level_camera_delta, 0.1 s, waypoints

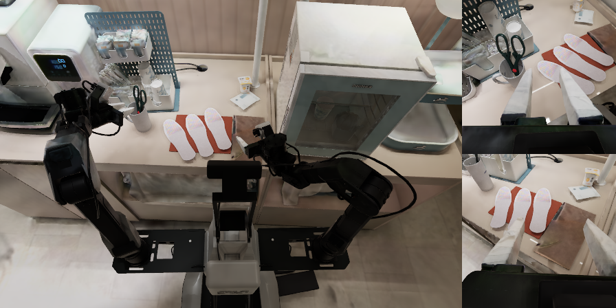R 72 746 525, -42 36 83, 90 4 44, 77. L -360 688 598, 42 50 76, 88 1 -48, 37. Camera 966, 1 86 51, 100 -1 0

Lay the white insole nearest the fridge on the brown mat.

R459543536499500499499 L467529550499501499501
